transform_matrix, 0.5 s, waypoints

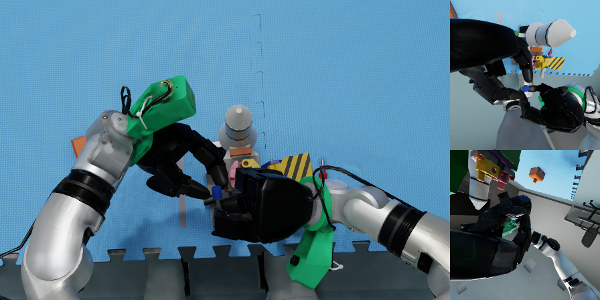R 255 26 190, 34 76 -55, -50 64 58, 4, tips -1 77 130, -1 90 129, -43 38 56. L 278 32 203, -84 -53 -11, -47 62 62, 26, tips 10 -69 133, 9 -100 134, -37 -38 67. Camera 79 29 1040, 29 -2 -96, -7 -100 0
right matrix: -0.797 -0.498 0.340 0.255 -0.076 0.642 0.763 0.026 -0.599 0.582 -0.550 0.190; gripper: 0.004; thumb: -0.001 0.077 0.130; index: -0.001 0.090 0.129; middle: -0.043 0.038 0.056
left matrix: 0.258 -0.474 -0.842 0.278 -0.577 0.624 -0.527 0.032 0.775 0.622 -0.113 0.203; gripper: 0.026; thumb: 0.010 -0.069 0.133; index: 0.009 -0.100 0.134; middle: -0.037 -0.038 0.067

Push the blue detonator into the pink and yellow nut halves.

right matrix: -0.797 -0.499 0.340 0.255 -0.076 0.642 0.762 0.026 -0.599 0.582 -0.550 0.189; gripper: 0.000
left matrix: 0.265 -0.490 -0.830 0.275 -0.558 0.624 -0.547 0.028 0.786 0.609 -0.108 0.209; gripper: 0.033; thumb: 0.010 -0.070 0.133; index: 0.009 -0.100 0.133
